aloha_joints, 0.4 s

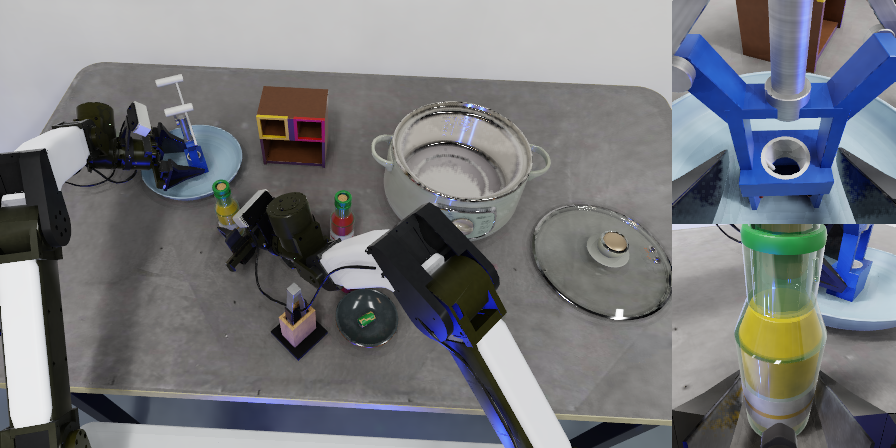R joints 45 138 83 36 -12 -4, 418 172 28, 47 81 -35, 86 -50 0, 42. L joints 12 148 116 -34 62 64, 566 269 27, 35 -83 -43, -92 -40 2, 63. Camera -78 -30 726, 58 2 -81, 5 -100 1
[0.215, 2.579, 2.031, -0.599, 1.078, 1.115, 0.71, 0.780, 2.414, 1.455, 0.623, -0.214, -0.076, 0.48]

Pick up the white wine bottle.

[0.260, 2.545, 2.070, -0.760, 1.095, 1.212, 0.71, 0.781, 2.348, 1.459, 0.546, -0.213, -0.078, 0.00]
